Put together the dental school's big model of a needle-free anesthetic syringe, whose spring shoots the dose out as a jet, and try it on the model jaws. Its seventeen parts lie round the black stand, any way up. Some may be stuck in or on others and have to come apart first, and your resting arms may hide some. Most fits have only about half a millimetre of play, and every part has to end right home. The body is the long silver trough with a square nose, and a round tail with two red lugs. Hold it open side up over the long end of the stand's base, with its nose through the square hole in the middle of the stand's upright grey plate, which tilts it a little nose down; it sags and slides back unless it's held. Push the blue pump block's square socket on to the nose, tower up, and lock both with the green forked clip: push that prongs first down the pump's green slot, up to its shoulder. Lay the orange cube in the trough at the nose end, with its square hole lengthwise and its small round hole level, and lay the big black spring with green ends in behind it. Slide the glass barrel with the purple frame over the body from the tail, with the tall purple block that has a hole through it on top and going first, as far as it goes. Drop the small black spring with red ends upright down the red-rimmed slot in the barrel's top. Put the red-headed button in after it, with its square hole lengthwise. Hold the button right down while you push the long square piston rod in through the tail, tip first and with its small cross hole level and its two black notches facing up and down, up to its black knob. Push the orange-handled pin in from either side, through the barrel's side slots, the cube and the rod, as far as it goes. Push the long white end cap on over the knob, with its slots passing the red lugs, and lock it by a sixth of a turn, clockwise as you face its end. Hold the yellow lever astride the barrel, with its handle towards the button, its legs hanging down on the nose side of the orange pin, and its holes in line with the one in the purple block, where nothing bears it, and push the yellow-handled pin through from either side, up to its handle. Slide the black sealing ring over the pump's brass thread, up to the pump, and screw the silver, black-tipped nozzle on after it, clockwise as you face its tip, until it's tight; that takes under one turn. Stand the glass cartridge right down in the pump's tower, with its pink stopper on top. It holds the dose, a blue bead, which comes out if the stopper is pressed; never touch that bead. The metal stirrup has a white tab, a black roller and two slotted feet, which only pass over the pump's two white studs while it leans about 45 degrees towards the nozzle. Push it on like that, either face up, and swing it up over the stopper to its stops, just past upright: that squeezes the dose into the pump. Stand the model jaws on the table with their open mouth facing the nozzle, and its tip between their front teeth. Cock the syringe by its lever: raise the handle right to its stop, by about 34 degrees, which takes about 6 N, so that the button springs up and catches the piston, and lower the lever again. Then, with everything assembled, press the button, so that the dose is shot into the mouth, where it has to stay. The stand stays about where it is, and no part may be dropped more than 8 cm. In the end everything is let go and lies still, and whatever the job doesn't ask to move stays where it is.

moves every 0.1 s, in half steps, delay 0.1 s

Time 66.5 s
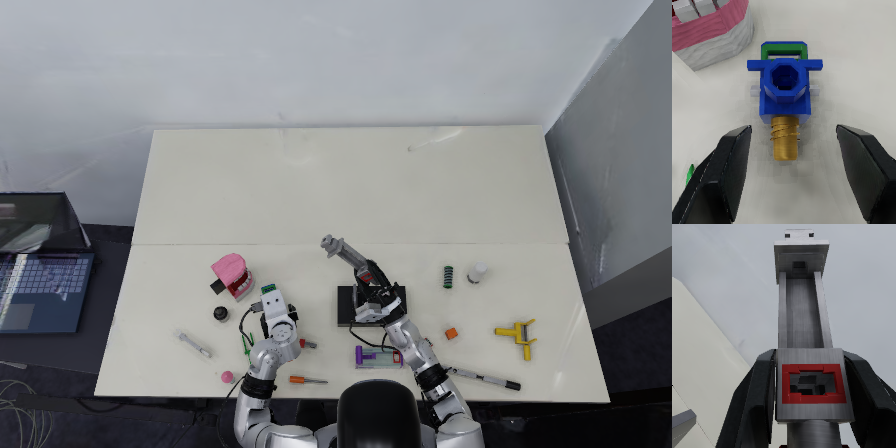C563 R514737346446465577566426513034e561755270 L464775331478572566594498533053e458753265

L486494504
L486494504
L486494504
L488494503
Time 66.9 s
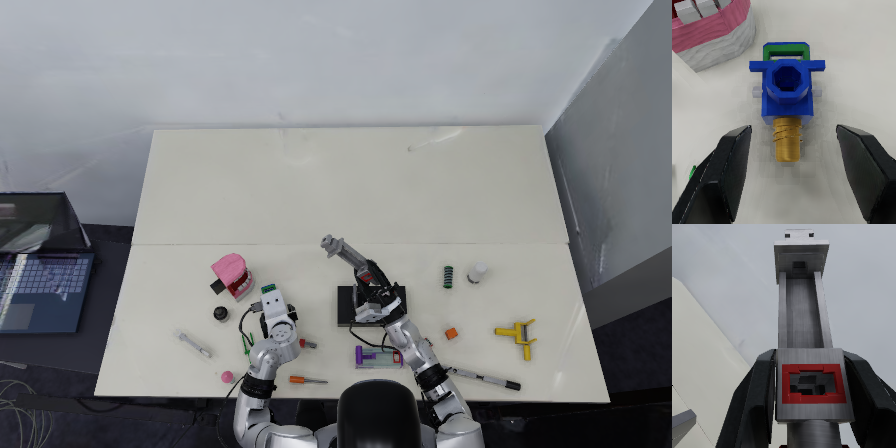C563 R514737346446465577566426513034e561755270 L464775331477572566594499534053e458753265

L493494503
L494496502
hold
hold
